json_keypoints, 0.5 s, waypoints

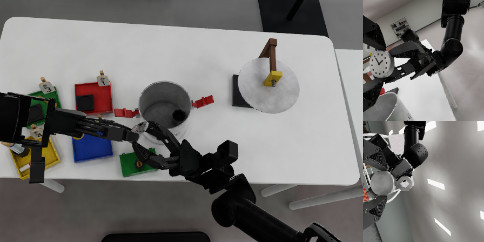R 395 62 277, 29 82 50, 94 -15 -30, 45. L 398 73 282, -2 -92 -40, 48 34 -81, 45. Camera 168 21 962, 36 -9 -93, -2 -100 8
{"right": {"points": [360.5, -36.2, 216.8, 364.3, 66.9, 286.3, 425.9, 57.1, 266.7]}, "left": {"points": [400.2, 183.1, 329.7, 413.9, 84.2, 255.5, 382.4, 61.9, 308.3]}}

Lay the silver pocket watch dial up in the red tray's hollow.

{"right": {"points": [359.7, -38.2, 215.0, 355.9, 66.1, 287.1, 433.3, 53.7, 262.3]}, "left": {"points": [398.8, 182.3, 329.8, 401.4, 75.6, 273.9, 391.8, 68.8, 290.1]}}
